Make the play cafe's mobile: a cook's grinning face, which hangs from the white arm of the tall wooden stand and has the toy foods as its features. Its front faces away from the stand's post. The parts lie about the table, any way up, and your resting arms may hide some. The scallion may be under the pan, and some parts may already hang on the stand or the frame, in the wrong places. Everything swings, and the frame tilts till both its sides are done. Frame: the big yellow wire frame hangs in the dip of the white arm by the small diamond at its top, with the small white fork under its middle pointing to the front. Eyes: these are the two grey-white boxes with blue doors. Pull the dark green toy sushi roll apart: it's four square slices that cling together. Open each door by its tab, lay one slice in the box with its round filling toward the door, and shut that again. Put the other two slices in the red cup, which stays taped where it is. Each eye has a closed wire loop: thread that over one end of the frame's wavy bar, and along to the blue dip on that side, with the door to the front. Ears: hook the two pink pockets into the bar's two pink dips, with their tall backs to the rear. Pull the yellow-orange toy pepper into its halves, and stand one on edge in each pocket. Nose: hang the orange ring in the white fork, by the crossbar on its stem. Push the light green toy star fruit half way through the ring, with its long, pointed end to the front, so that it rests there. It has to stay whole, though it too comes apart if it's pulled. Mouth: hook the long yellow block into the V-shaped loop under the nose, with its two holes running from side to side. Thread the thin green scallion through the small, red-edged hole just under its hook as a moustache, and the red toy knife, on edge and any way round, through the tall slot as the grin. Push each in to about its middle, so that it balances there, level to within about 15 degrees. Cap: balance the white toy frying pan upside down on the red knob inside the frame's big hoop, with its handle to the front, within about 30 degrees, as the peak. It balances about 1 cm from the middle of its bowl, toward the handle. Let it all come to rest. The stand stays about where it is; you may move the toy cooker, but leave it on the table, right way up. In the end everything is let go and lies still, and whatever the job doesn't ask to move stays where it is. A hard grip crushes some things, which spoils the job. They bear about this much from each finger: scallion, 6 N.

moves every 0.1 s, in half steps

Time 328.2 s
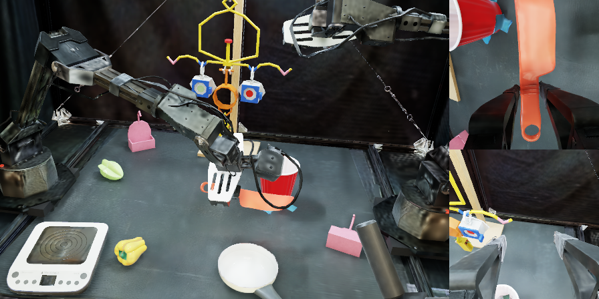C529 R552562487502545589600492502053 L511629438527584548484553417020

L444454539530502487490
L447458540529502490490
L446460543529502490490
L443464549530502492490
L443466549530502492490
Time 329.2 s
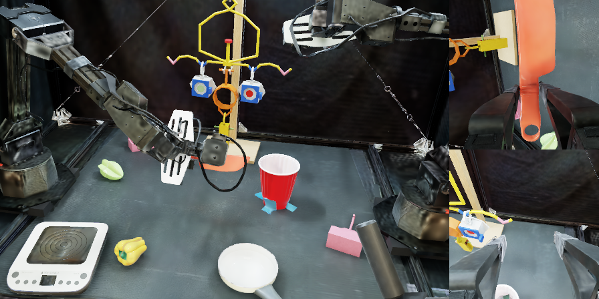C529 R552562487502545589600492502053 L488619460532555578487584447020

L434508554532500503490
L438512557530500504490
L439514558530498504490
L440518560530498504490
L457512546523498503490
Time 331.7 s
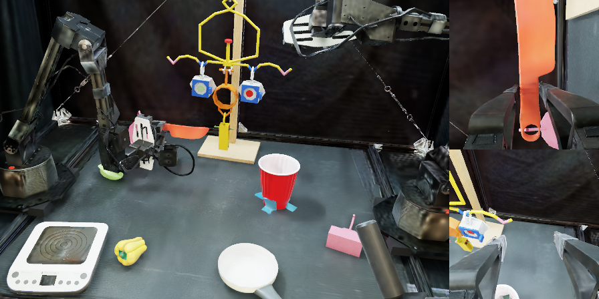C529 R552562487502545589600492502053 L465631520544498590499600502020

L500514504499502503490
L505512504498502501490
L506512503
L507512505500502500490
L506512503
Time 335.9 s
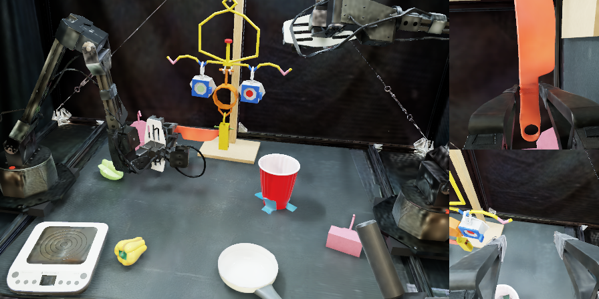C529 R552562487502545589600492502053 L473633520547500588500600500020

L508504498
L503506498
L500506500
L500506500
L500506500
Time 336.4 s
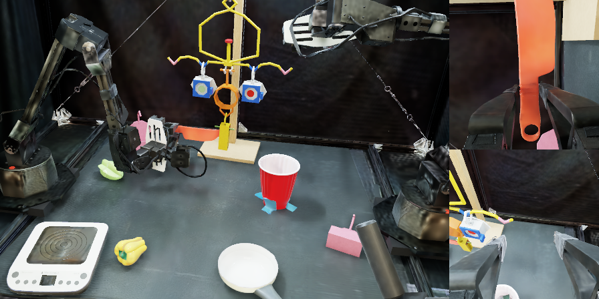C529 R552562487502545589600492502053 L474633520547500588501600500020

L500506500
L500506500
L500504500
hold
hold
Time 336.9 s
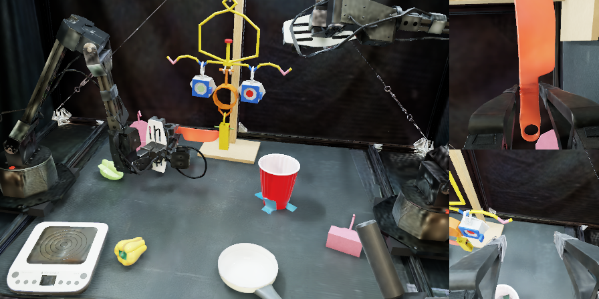C529 R552562487502545589600492502053 L474633520547500588500600500020

hold
hold
L510500497
L519500496
L520500495
L514502496
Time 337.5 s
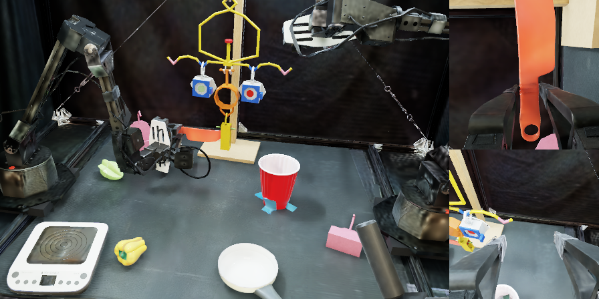C529 R552562487502545589600492502053 L477633520547499588502600500020

L513500495
L514500496
L516502495
L518500494
L514500496
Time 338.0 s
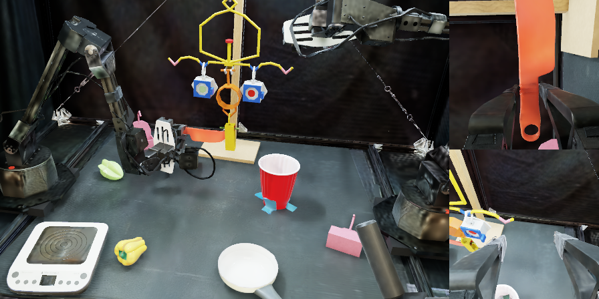C529 R552562487502545589600492502053 L480633519547499588501600500020

L508502498
hold
hold
hold
hold
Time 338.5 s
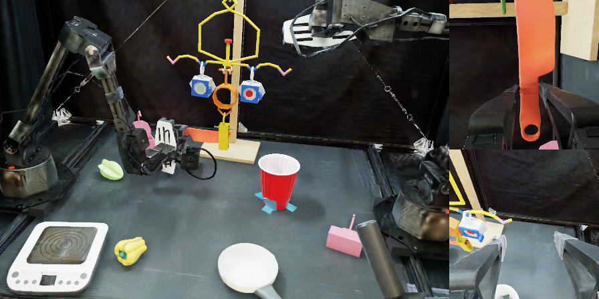C529 R552562487502545589600492502053 L480633519547500588501600500020

hold
hold
hold
hold
hold
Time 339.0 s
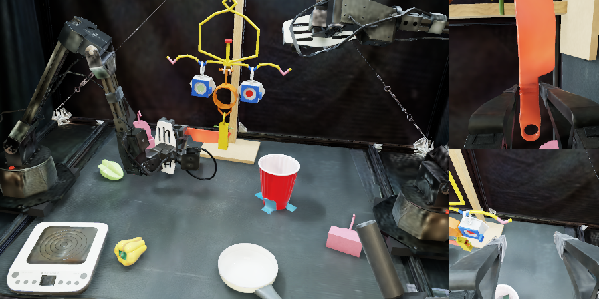C529 R552562487502545589600492502053 L480633519547500588501600500020

hold
hold
hold
L519498496
L539498491
L551498489
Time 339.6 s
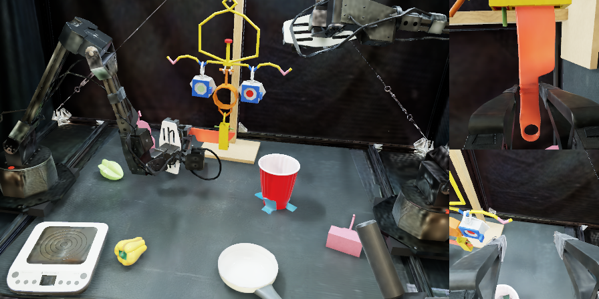C529 R552562487502545589600492502053 L484633518547500588501600500020

L555500487
L553500488
L549502488
L539500491
L531502494
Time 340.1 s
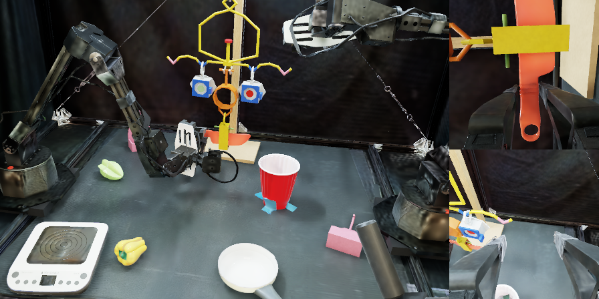C529 R552562487502545589600492502053 L494633515547500588500600500020

L525500495
L523502496
L520502495
L519502496
L519502496
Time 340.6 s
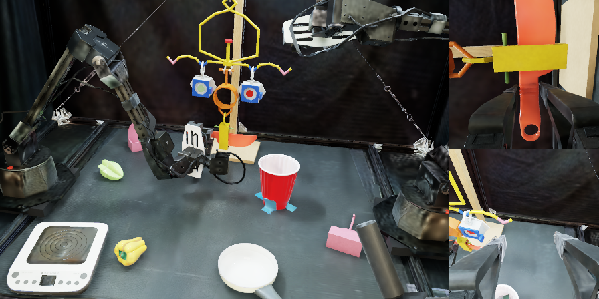C529 R552562487502545589600492502053 L499633515547500588500600500020

L519502496
L515502498
L509500499
L504500500
hold
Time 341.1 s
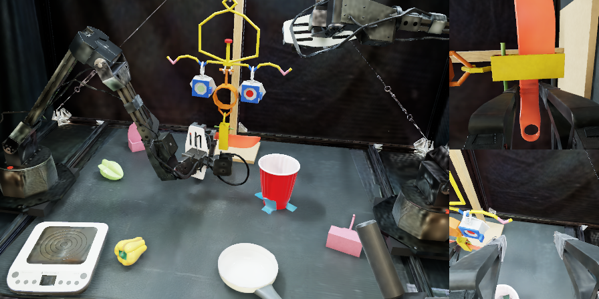C529 R552562487502545589600492502053 L501634514547500588500600500020

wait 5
L500500500500500500518
L500500500500500500518
L500500500500500500515
hold
hold
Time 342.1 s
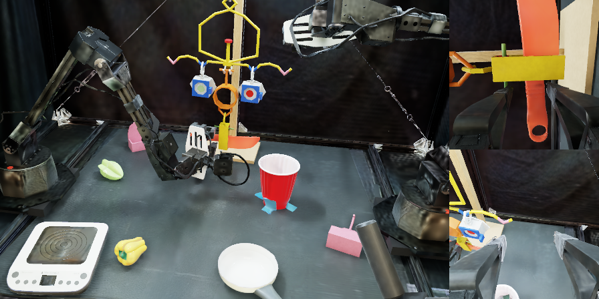C529 R552562487502545589600492502053 L501634514547500588501600500037

hold
hold
L488496484
L476494467
L477494469
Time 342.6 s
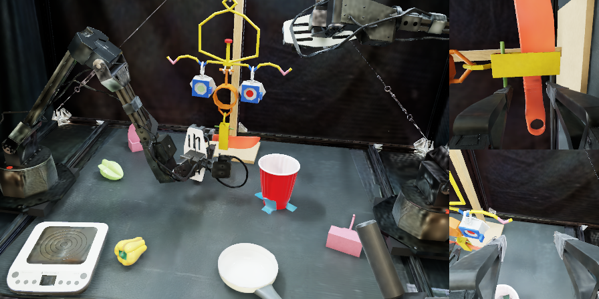C529 R552562487502545589600492502053 L500634511548500588499600500037

L477492469
L477490472
L476490475
L482490473
L484492481
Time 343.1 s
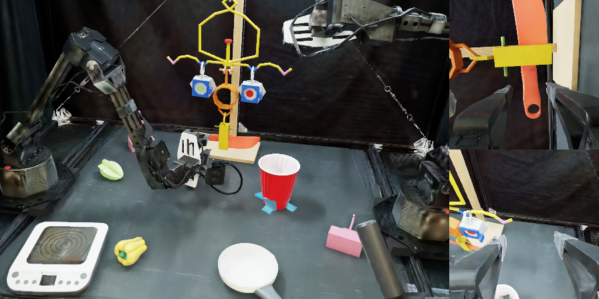C529 R552562487502545589600492502053 L496635505548500588499600500037

L487490485
L488490486
L488490486
L487492485
L488492484
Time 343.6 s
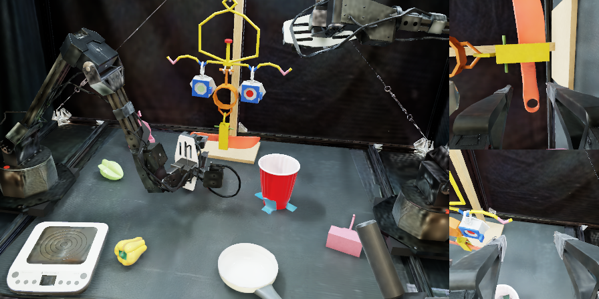C529 R552562487502545589600492502053 L495635502548500588499600500037

L490492490
L491492496
L493490500
L492492502
L494490501
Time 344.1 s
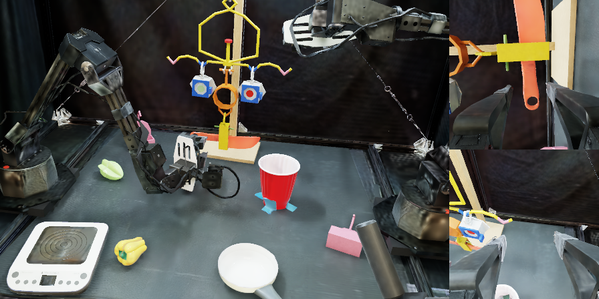C529 R552562487502545589600492502053 L495634501547500588500600500037

L495492503
L497496502
hold
hold
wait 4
L490500506490502503500
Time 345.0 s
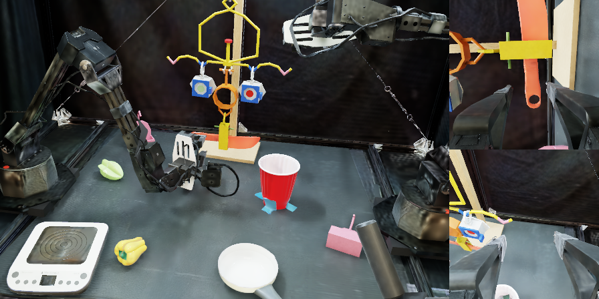C529 R552562487502545589600492502053 L494634501547500588500600499037

L480502509482506506500
L466504513470510508505
L457504513464510509505
L452502516459510510506
L449502516459510510500
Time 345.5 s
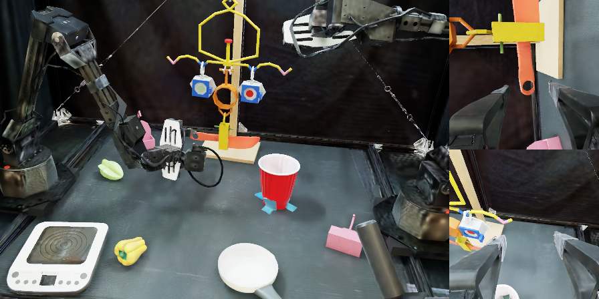C529 R552562487502545589600492502053 L486633503553523582495597476044

L447502517459512510500
L446502515460512511500
L444504512460514511505
L445504509459514510505
L446506506460518507506
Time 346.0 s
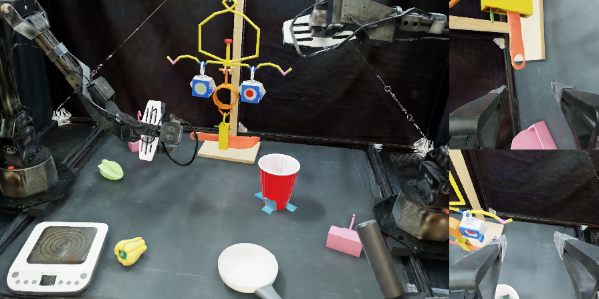C529 R552562487502545589600492502053 L474631505559549565487584448050

L448506502460520507500
L447506501461522504505
L450506497463522503500
L443510498462524506505
L438512497463526508500
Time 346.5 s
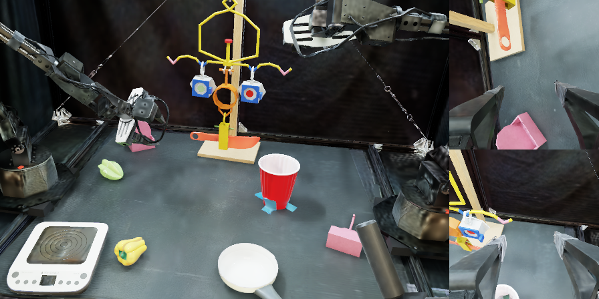C529 R552562487502545589600492502053 L463630506567564538477566429057

L431514501463524512505
L427518501464524518500
L421526500466522525500
L421524500467520524500
L443518501475516517500
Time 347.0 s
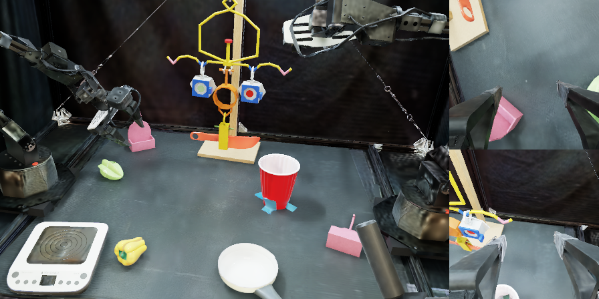C529 R552562487502545589600492502053 L446633506561578512459544420061

L441516497474516515500
L434514494471516517500
L441512497474512515500
L440510493473514513500
L443508489472514512500
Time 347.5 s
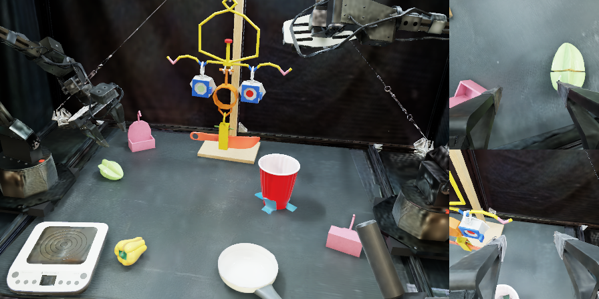C529 R552562487502545589600492502053 L432635505553585493447526419061

L444506491471512510500
L455508489473510506500
L462508487474508503500
L471508489478508501500
L477506492482506501500
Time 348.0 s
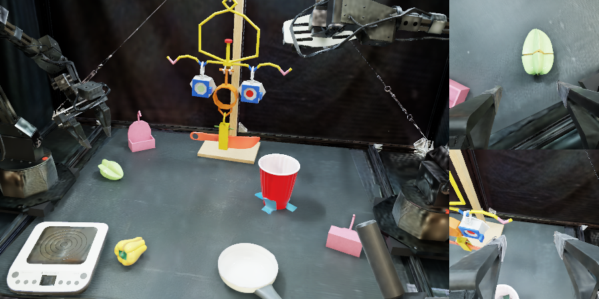C529 R552562487502545589600492502053 L422637502547585478442511419061

L489508493487506501500
L499510491490506499500
L503512489491506496500
L504514486489506497500
L504518484489504497500
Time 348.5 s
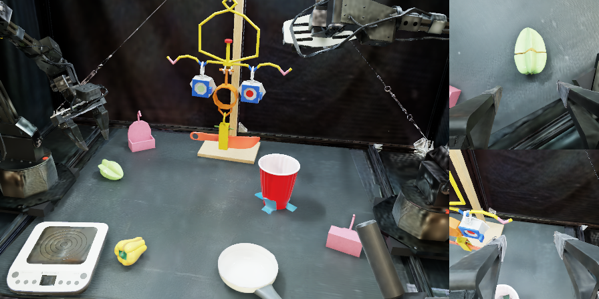C529 R552562487502545589600492502053 L421638501546585474440508420061

L505514485489502497500
L505510488491502496500
L505506493492504498500
L505506493492504498500
L505506493492502498500
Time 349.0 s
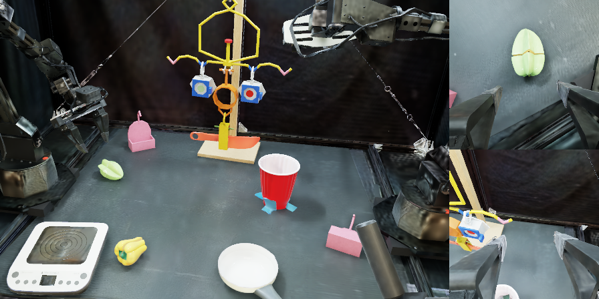C529 R552562487502545589600492502053 L421639500546584472440507420061

L506504494494502497500
L504502495495502499500
hold
hold
hold
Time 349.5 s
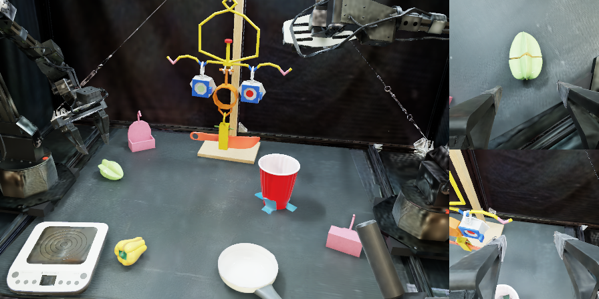C529 R552562487502545589600492502053 L422640499547583469440505420061

hold
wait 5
L508518493
L518536487501500502500
L514532485
L514532480
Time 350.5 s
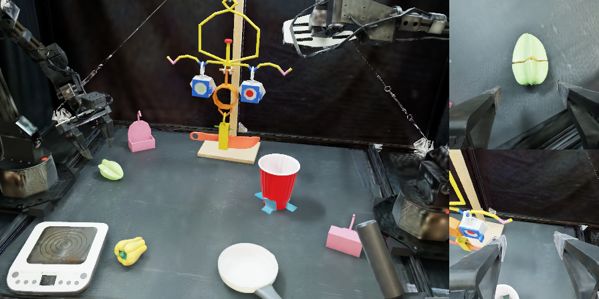C529 R552562487502545589600492502053 L425644499546584470440505421061

L512532481
L511530482501500502500
L509526483
L507524484
L506522483
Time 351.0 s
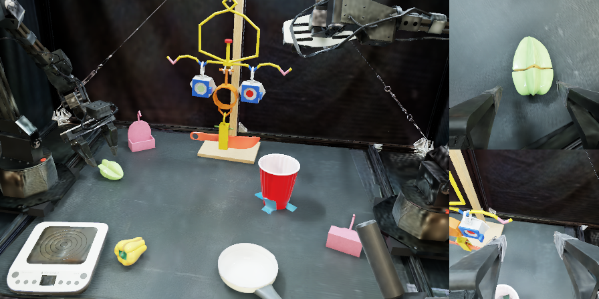C529 R552562487502545589600492502053 L427649497546584472440506420061

L504520484
L503520485
L503520485
L504518486
L501514486
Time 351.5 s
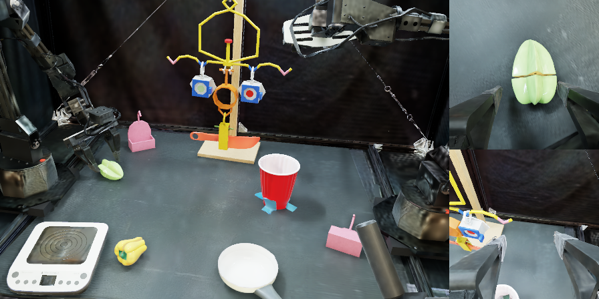C529 R552562487502545589600492502053 L429652496546584472440506420061

L497508488
L496506489
L496504489
L496504489
L496504489
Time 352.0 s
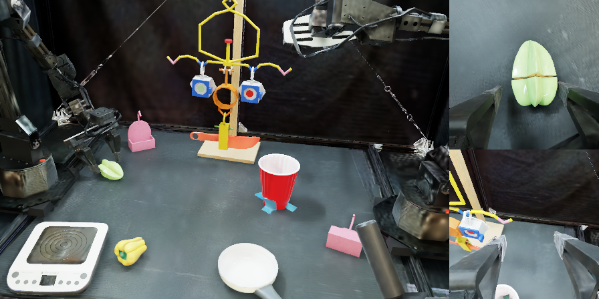C529 R552562487502545589600492502053 L429652496546584471440506420061

L495504491
L497502495
hold
hold
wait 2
L500500500500500500495
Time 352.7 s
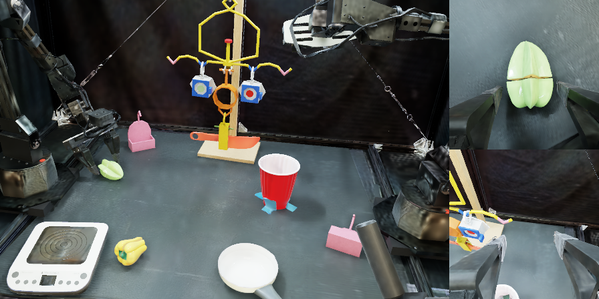C529 R552562487502545589600492502053 L429653495545584471440505420060

L500500500500500500495
L500500500500500500494
L501500502500500500494
L500500500500500500494
L500500500500500500494
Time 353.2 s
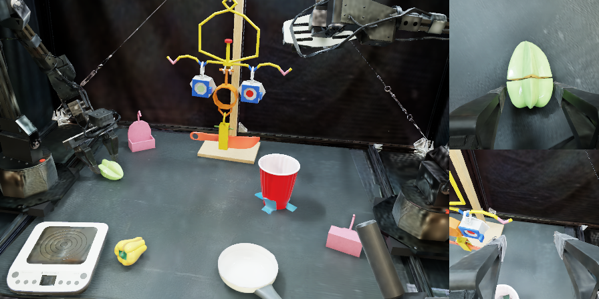C529 R552562487502545589600492502053 L429653495545584471440505420050

L500500500500500500494
L500500500500500500494
L500500500500500500494
L500500500500500500494
L500500500500500500495
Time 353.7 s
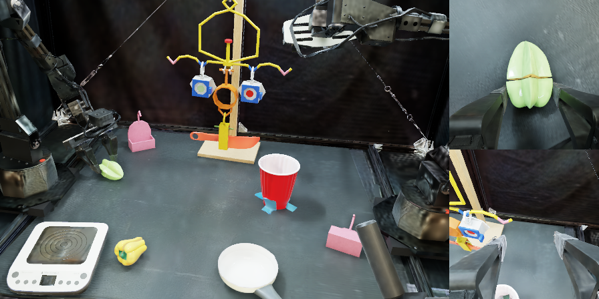C529 R552562487502545589600492502053 L429653495545584471440505420044

L500500500500500500507
hold
hold
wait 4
R476518491497498506500 L500476504
R455538482494494510500 L501452509503500498500
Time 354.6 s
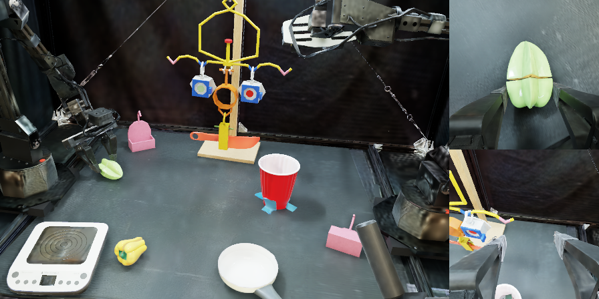C529 R551563486500545589600495502053 L429651494545584470439505421044

R455538482493494508500 L503454512
R449544476492492509500 L505452509503502498500
R444552472491492512500 L507448508503502498500
R437560467489490513500 L508442507503504498500
R436562465489490513504 L525450499505512493500
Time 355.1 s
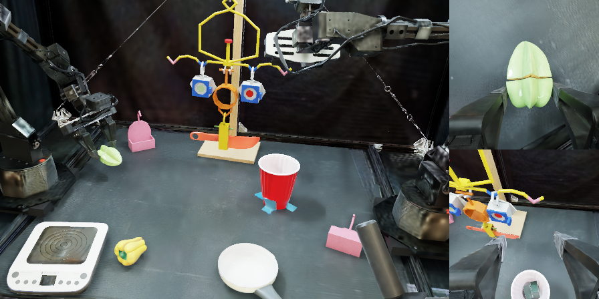C529 R539572482491550586600507507054 L429641494546584471437507423044

R434562466488490516500 L538460494507518489500
R434562466488490516500 L547466493508520486500
R436560465488490516500 L552474493507522484500
R436562465488492516500 L553482492507522484500
R436562465488492516500 L554490489505522485500
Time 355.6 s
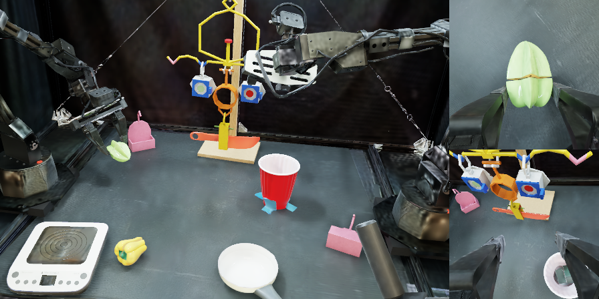C529 R525584476478555581597523511057 L438636491548581466426517435044

R437560467489490518500 L558486489506522483500
R437558467489490518500 L561482490506522483500
R437556467491490517500 L563480489505520481500
R436556465491490517505 L566476490505520481500
R437554463490490519505 L567472489505520481500
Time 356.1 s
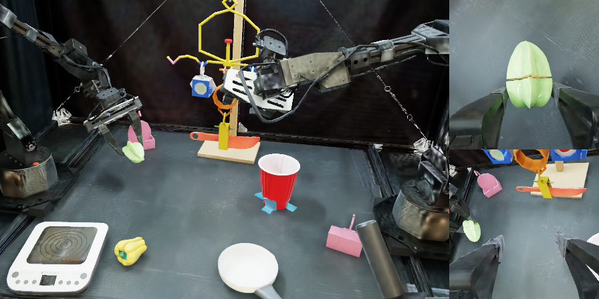C529 R511595470465556575591539513060 L450633486551576460419528449044

R437554460489488520500 L571470487505520481500
R437550460489488520500 L573468486504520479500
R436546458489488520500 L573466486504520479500
R438542457489490520500 L570468485505520481500
R442540469489490518500 L573466483505520481500
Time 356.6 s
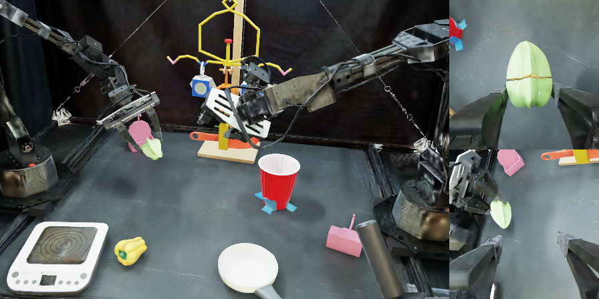C529 R497605462451556567582555515061 L463628482554571454416541465044

R448538482490492515500 L571466482504520479500
R456530491491494512500 L565468485503518482500
R471514498495498507500 L544478493502510487500
R480506502 L536478495503508489500
R483504503498498504500 L535478493503510489500
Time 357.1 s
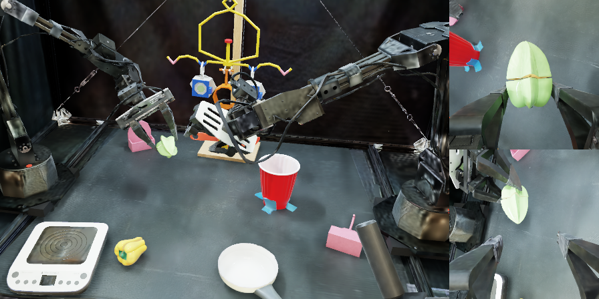C529 R490612460445556563578561515061 L473624478554567449417549476044

R485504502 L537478492503510489500
R487502505 L533480493501508490500
R489498504 L529480497499506491500
R490496503 L523484500499502494500
R495496503 L520486498500502496500
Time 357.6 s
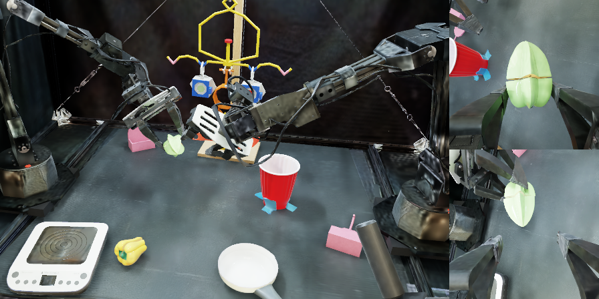C529 R488614460444556561578561515061 L477623477554565447417553481044

R497492502 L522486494500504493500
R497492502 L524486493500506493500
R497492502 L523486496500506493500
R497492502 L518486499
R498494501 L513488502
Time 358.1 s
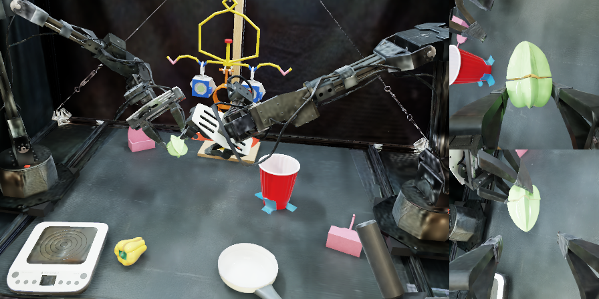C529 R488613460444556561577562515061 L479622475553564445418555484044

R498496501 L510488501
L512488505
L511488503
L508492502
L505496501
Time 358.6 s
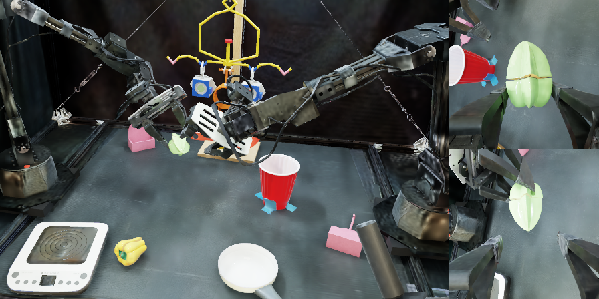C529 R488613460444555561577562515061 L480621476554563445419556484044

hold
hold
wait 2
R489510513
R477522525
R480520525
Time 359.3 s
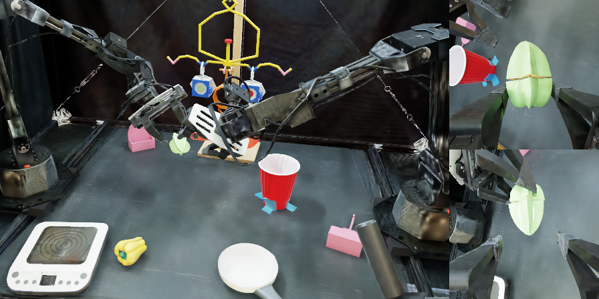C529 R486615463444556562577562514061 L480621476555563445419556484044

R479520524
R477518520
R481516518502500499500
R485514518
R486514515
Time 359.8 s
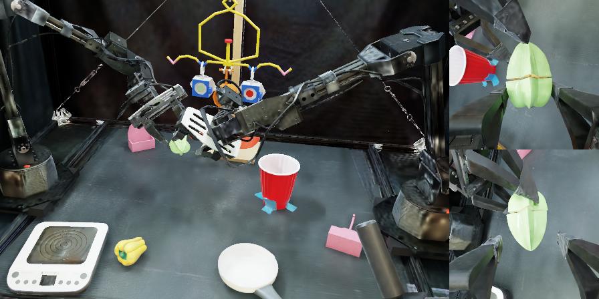C529 R482618467445555562578561514061 L480621476555563445419556484044

R486514512
R488510511
R490510510
R490508510
R490510510
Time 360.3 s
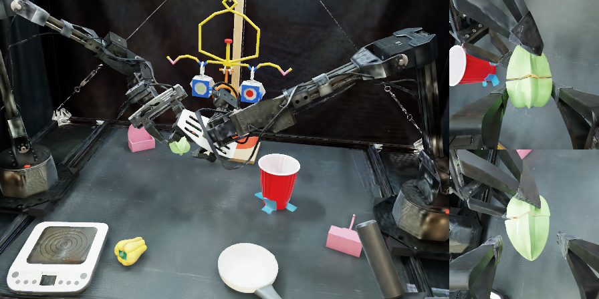C529 R480620469445555562578561514061 L480621476555563445419556484044

R493506508
R495504503
R496500500
hold
hold
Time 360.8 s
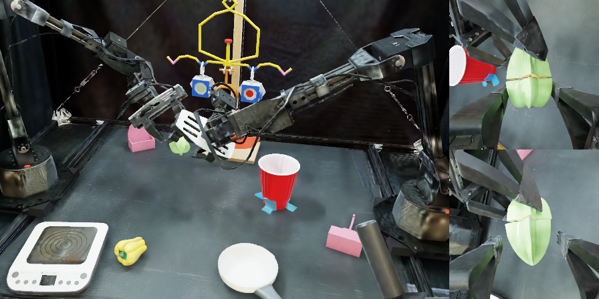C529 R479621470445555562578561514061 L480621476555563445419557484044

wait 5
R500500500500500500495
R500500500500500500495
R500500500500500500494
R500500500500500500494
R500500500500500500494
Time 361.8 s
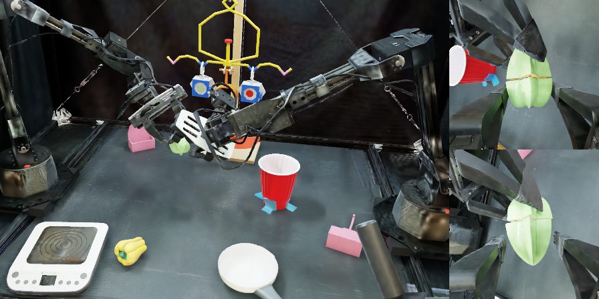C529 R479621470444555562578562514052 L480621476555563445419557484044

R500500500500500500494
R500500500500500500494
R500500500500500500494
R500500500500500500494
R502502499500500500494
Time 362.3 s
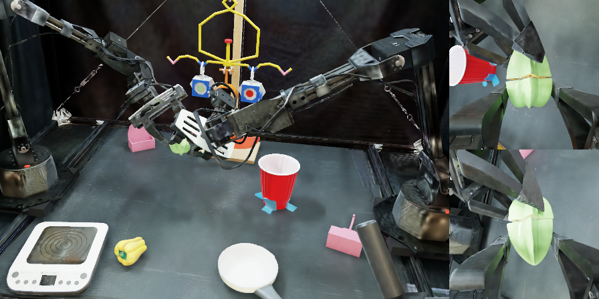C529 R479621470444555562577562515043 L481621476555563445419557484044

R503502501500500500494
R503502501500500500495
R503502501502500499495
R503502501500500500507
hold
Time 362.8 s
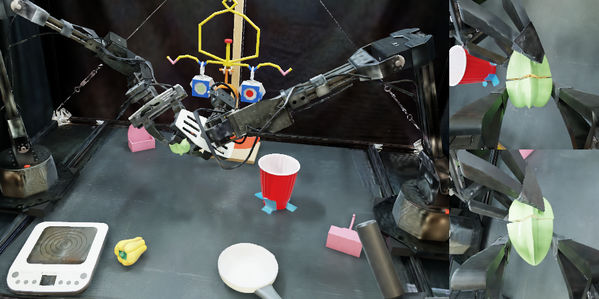C529 R479621470444555562577562515042 L481621476555563445419557484044

R503504501
R502504499
hold
hold
hold
L498500501500500500518
